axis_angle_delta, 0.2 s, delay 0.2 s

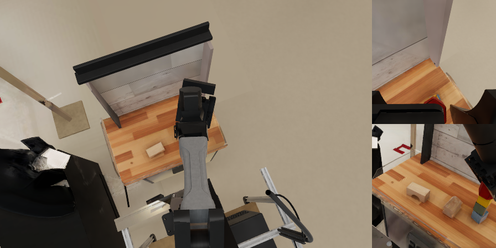R 296 -122 110, 52 -35 -78, -55 -83 1, 59. Camera 56 1 975, 25 -9 -96, -36 -93 0

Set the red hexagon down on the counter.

position: 0.1 0.0 0.1; rotation: -0.30 -0.94 0.18 0.2; gripper: 5.7
